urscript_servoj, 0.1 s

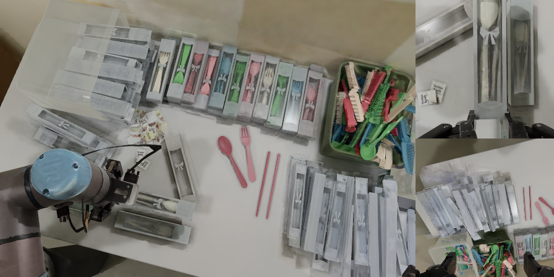R joints 44 -126 111 -93 -71 -40, 371 -373 401, 44 1 -90, 4 100 3, 87. L joints 41 -109 144 -125 -90 210, 284 180 77, 0 0 -100, -98 -21 0, 38. Camera 310 -59 856, 24 11 -96, 42 -91 0
servoj([0.7668, -2.1945, 1.9437, -1.6304, -1.2376, -0.6990]) # right
rq_move(1) # right
servoj([0.7139, -1.9075, 2.5206, -2.1890, -1.5780, 3.6582]) # left
rq_move(144) # left

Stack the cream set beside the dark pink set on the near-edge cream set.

servoj([0.5590, -2.0239, 2.6045, -2.1548, -1.5775, 3.5006]) # left
rq_move(174) # left
